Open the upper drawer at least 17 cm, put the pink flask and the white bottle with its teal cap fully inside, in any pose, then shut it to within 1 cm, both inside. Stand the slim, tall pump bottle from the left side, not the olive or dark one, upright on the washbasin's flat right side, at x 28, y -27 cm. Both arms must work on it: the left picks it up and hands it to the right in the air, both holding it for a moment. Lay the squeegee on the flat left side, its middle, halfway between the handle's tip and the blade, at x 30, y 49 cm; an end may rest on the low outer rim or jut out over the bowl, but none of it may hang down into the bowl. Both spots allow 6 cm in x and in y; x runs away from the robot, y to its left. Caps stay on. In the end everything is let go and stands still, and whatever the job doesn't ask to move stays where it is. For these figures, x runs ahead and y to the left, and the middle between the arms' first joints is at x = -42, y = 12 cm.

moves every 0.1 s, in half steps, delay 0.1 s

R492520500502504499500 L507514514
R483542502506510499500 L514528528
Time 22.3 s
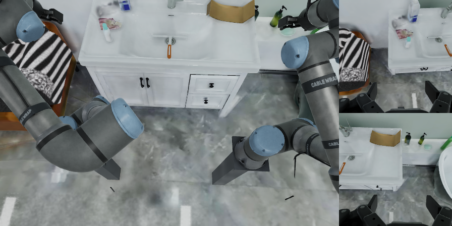C567 R614676414503587548600499495088 L385680424504589545600499493087

R464590504513520497500 L526554554
R448632504519530496500 L536576574
R431672504526540496500 L544592591
R421698506532548495500 L550602600498500501500
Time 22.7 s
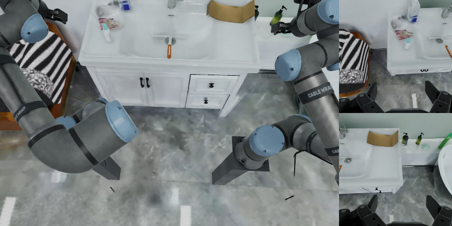C567 R610686414508585551599498488088 L387685430504589545600499493087

R414714506534552496500 L553606605
R410722507538554495500 L555610607
R410726507538556495500 L555610607
R408726507541556493500 L555612607
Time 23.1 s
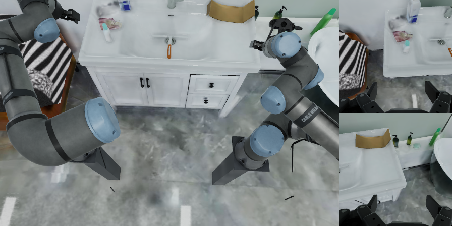C567 R600711415522579558594499466088 L393697442503590544600500493087

R408728507541556493500 L555612607498500500500
R408730505541556493500 L557612608
R409732503541558493500 L557612608
R411730502541558493500 L555612607498502501500
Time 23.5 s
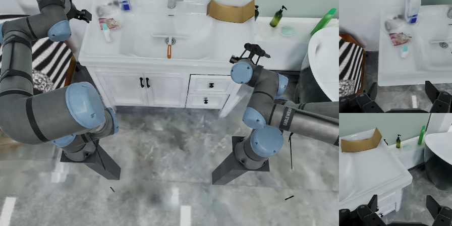C567 R588739416538568562583503445088 L399710455503590543600500493087

R414730500541556493500 L553614607
R416732501539556493500 L549616604
R418734501539556493500 L544620601
R415736504536554494500 L537626595
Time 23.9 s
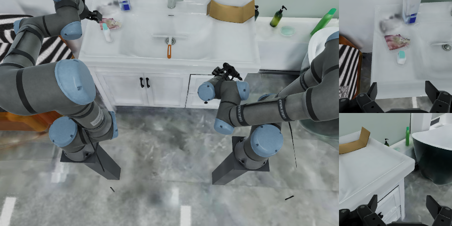C567 R577766416555557561568511428088 L405724468503590543600500492087

R423742511534550494500 L528632589
R430746516530546495500 L521636583
R444750530526538496500 L516624570
R457750541519530496500 L511612558
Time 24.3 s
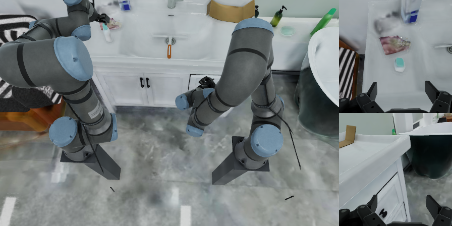C567 R567793418569547555552520417088 L409740479503590542600500492087

R473742553513522497500 L507580541
R485734562509514498500 L504552526
R494696558506508499500 L503528515
R500660551 L502514509
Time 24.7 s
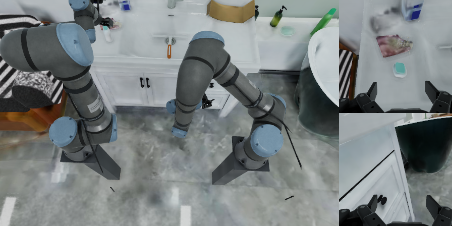C567 R562822424575543550543525413088 L410750484503590542600500492087

R504608536 L501506504
R505566524
R503536513
R503518507
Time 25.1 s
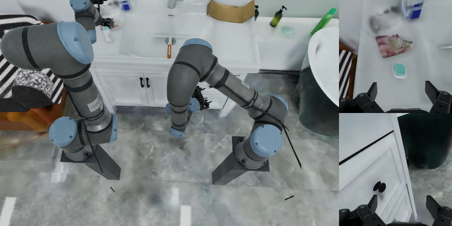C567 R562837428576542550542527413088 L410752485503590543600500492087

R501510504
R501504502
hold
hold
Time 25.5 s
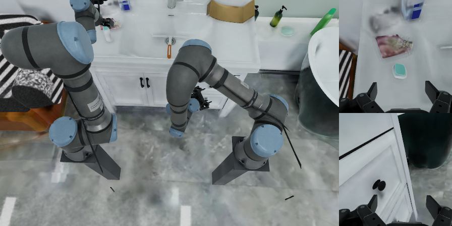C567 R563839429576542550542527413088 L410752485503590543600500492087

hold
hold
hold
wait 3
R506502508 L501512504498502500487
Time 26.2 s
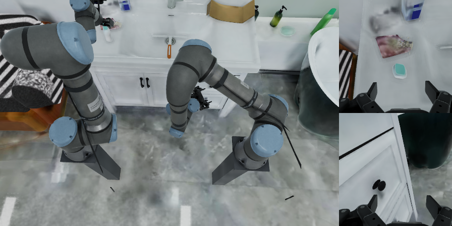C567 R563839429576542550542527413088 L410751485503590543600500492087

R513506515 L502524511498506500487
R527510533 L503548521498512500487
R540516547 L504570534500518500490
R551524555 L504586542500520500493
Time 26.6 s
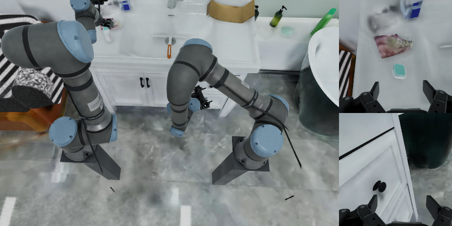C567 R564839431576542550542527413088 L410754486504591542599500490077

R558528559 L505596547500524500500
R556528550 L504588542500522500500
R551526543 L504578536500518500500
R536520529 L502556525500512500500
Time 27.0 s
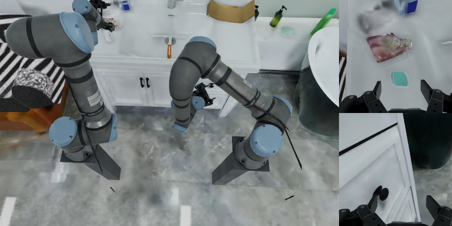C567 R570842437576542550542527413088 L411764491508591541598500481074

R523514518 L502536517500508500500
R512508509 L500520508500504500460
R507504504 L501512506500502500460
R503504503 L499506504500502500460
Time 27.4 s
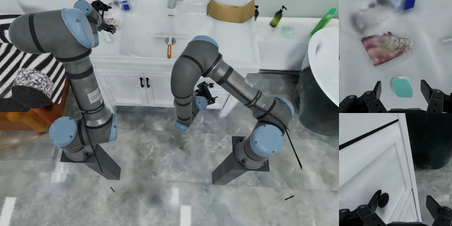C567 R574844440576542550542527413088 L411769493509591541597500477074

L500504502
L500502502500500500460
L500502500500500500460
L500500500500500500460
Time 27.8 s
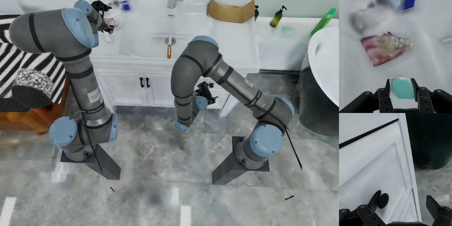C567 R574844440576542550542527413088 L411770494510591541597500476041

L500500500500500500460
L500500498500500500460
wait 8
R499498487 L499480496
R500500475 L499458494
R499500451 L512426482
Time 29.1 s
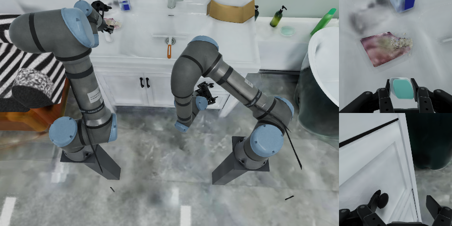C567 R574844440576542550542527413088 L411770493510591541597500476040

R498500430 L524396475
R496500403 L566394456500496500490
R495500382 L605404437
R494500361 L646432420500494500490
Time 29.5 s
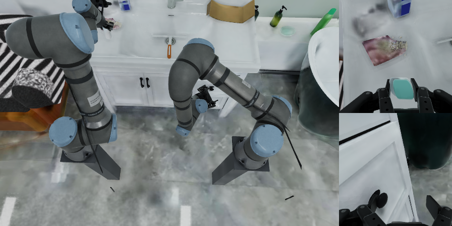C567 R574844432576542550542527413088 L414760490510591541597500477040

R495500349 L676460406500494500490
R495498340 L697478399500492500490
R496498337 L708490393502492500490
R496498333 L713496392502492499490
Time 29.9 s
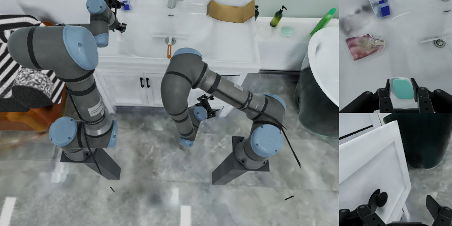C567 R573845415576542550542527413088 L434754480508591540598500479040

R496498333 L715498391502492499490
R498498333 L715500391502492499490
R498498335 L717500391502492500490
R499498350 L717500391502492500490
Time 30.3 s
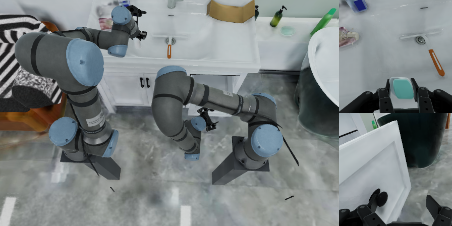C567 R572844395576543550542527413088 L460754467507591541598500483040

R498498362 L717502391500492500490
R501498383 L717502391500492500490
R501498402 L717502391500492500490
R495494419 L719502392500492500490
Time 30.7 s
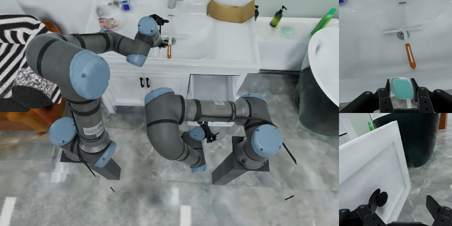C567 R571844378576543550542527413088 L485755454506591541599500486040

R486490431 L719502390502492500490
R467480412 L719504390502492500490
R450472391 L719504390502492500490
R446474356 L719506390500492500490
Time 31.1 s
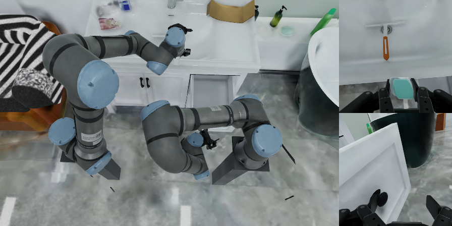C567 R569843368576542550542527413088 L511755441504591542599500489040

R449476326 L719510390500492500490
R461482335 L716532395500492500490
R471488351 L711554400500492500490
R482492395 L694594417502494500490
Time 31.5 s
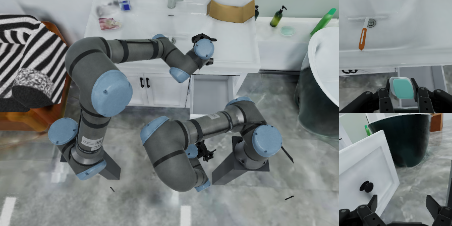C567 R563840350576542550542527413088 L537757429503591542600500493040

R489496434 L677628429
R494498464 L650664449
R496500481 L628690464
R496500491 L608700478
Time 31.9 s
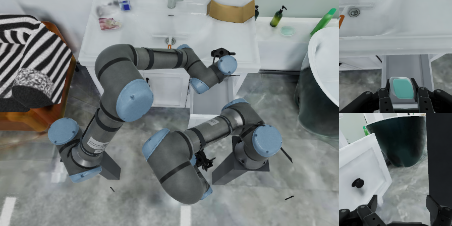C567 R562839340576542550542527413088 L559771420501591542600501495040

R497500495 L592702485
L572672490
L557642493
L538596495
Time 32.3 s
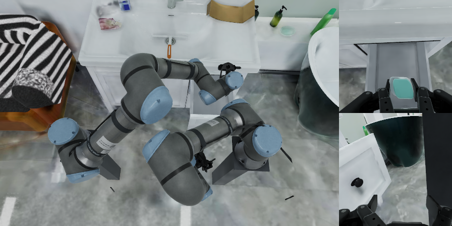C567 R561839339576542550542527413088 L570795418501591542600501495040

L525558498
L515530497
L511514498
L506506499
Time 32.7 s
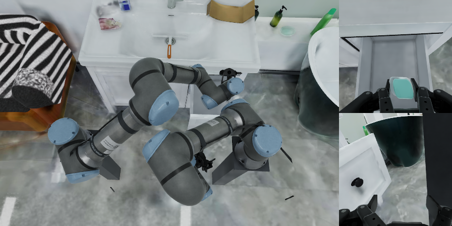C567 R561839339576542550542527413088 L573804418501591542600501495040

L504502499
hold
hold
hold
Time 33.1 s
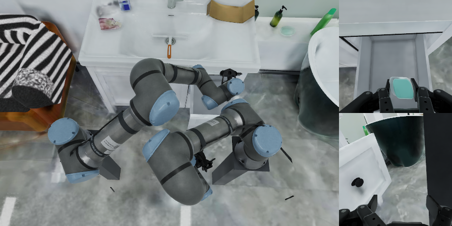C567 R561839339576542550542527413088 L574804418502591542600501495040

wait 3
L503520503
L505540505
L513590513
L518632519
L520670538
L520694554
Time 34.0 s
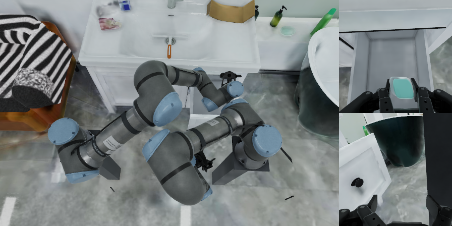C567 R561839339576542550542527413088 L576813419502590543600501495040

L514694571
L510686580
L505666575
L503646566
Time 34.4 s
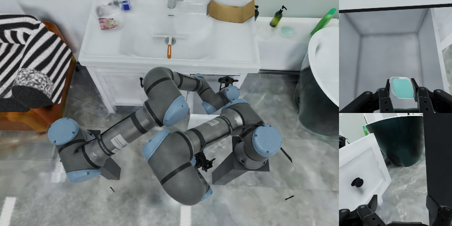C567 R561839339576542550542527413088 L578836426502590543600501495040

L501618549
L500596535
L499566522
L497542514
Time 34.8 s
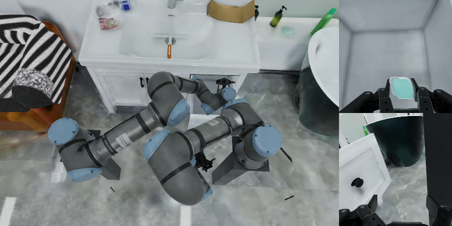C567 R561839339576542550542527413088 L578851432502590543600501495040

L498524508498500500521
L497512503498500500521
L497506503498500500521
L498504501500500500521
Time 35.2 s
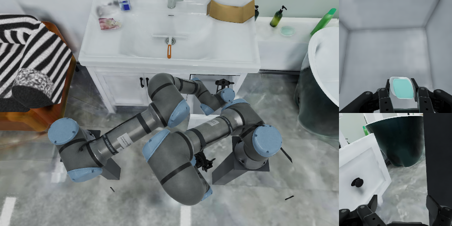C567 R561839339576542550542527413088 L578854433502591542600500495040

L498504501500500500521
L498502501500500500507
hold
hold
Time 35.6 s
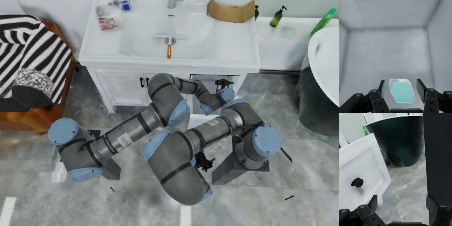C567 R561839339576542550542527413088 L578855434502591542600500495061

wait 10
L502480492
L502462484
L501422463
L498386446
L494344431
L489314423
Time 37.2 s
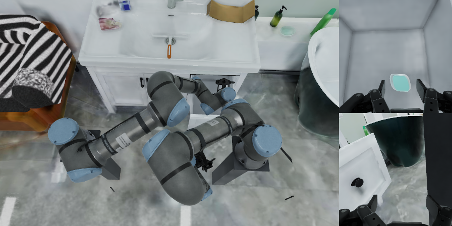C567 R561839339576542550542527413088 L578847430502591542600500495061

L477290431496500501500
L466276443494500501500
L454270458490498500500
L445268471488498499500
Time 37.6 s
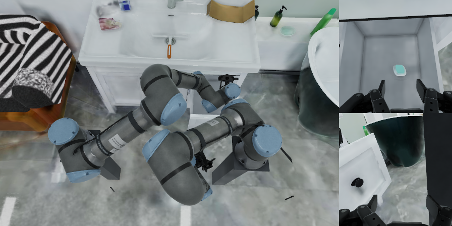C567 R561839339576542550542527413088 L576823422502591541600500495061

L422276492488492499526
L398286513486486499526
L369316543486474497527
L343342566485466494527
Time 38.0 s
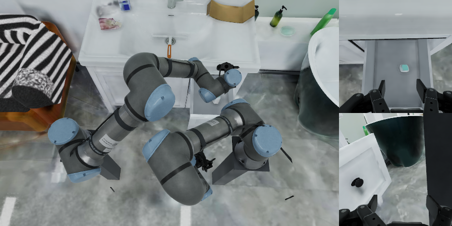C567 R561839339576542550542527413088 L568796421501593536600500498065

L322382591485456492518
L308414607486448490500
L299438619488442491500
L296454624488440489500
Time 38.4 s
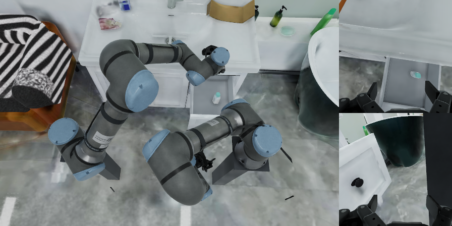C567 R561839339576542550542527413088 L548779431498595531599497514087

L293462628488436489500
L293466630488436489500
L293468630488434489500
L293470630486434489500
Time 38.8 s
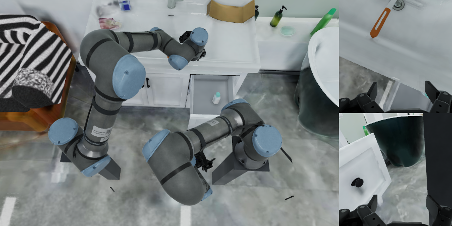C567 R561839339576542550542527413088 L524774446495597525592494539087

L293470630486434489500
L293470630486434489500
L293470630486434489500
L293470630486434489500
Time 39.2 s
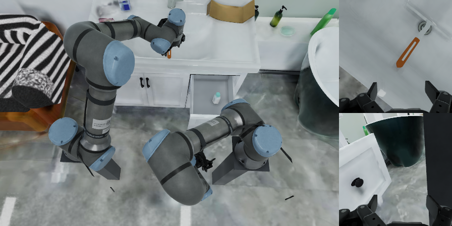C567 R561839339576542550542527413088 L499770462494598518577493563087

L294468630488434489500
L294468632488434489500
L294468632488434489500
L294468632488436489500
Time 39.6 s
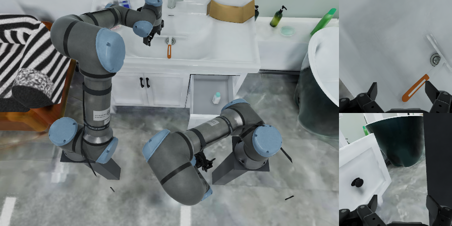C567 R561839339576542550542527413088 L474767478495599511557494582087

L292470632486436490500
L292472632486438490500
L298484631488442491500
L307496629490446491500
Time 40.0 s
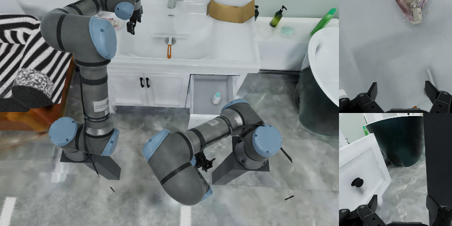C567 R561839339576542550542527413088 L450763494497600505533496594087

L336528619492456492500
L363556609493466494500
L399574589495478497500
L427582573497488497500
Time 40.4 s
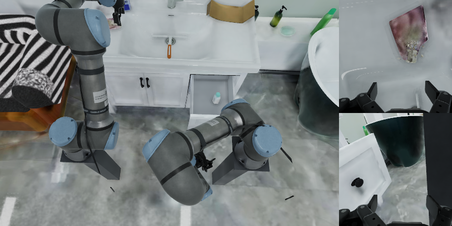C567 R561839339576542550542527413088 L430764509499600501514499599087

L454564549498494500500
L474546531
L486528517
L492516508
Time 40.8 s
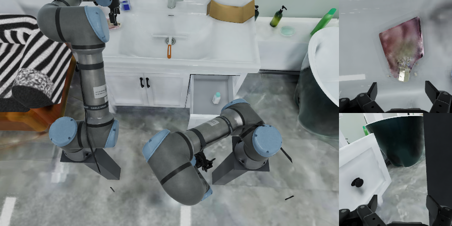C567 R561839339576542550542527413088 L423772515500600500510500599087

L495510505
L495508503
L498506501
hold
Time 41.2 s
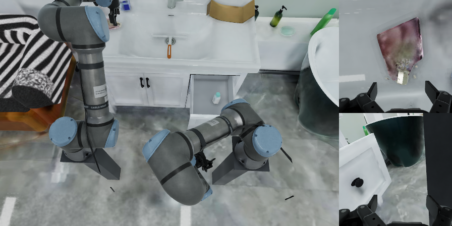C567 R561839339576542550542527413088 L423773516500600500510500599087

hold
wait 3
L500510500
L502522499
L502546499
